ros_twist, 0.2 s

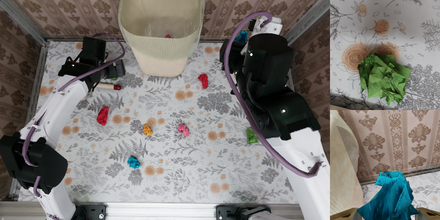R 500 -203 339, 90 -7 -44, -12 -99 -9, 39. L 552 223 98, 51 7 -86, 16 -99 2, 94. Camera 214 -14 750, 25 0 -97, 1 -100 0

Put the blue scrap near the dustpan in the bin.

right_twist: {linear: {x: 0.097, y: 0.153, z: 0.134}, angular: {x: -0.20, y: -0.42, z: 0.47}}
right_gripper: {position: 0.000}
left_twist: {linear: {x: -0.001, y: -0.001, z: 0.001}, angular: {x: 0.00, y: -0.02, z: 0.00}}
left_gripper: {position: 0.094}
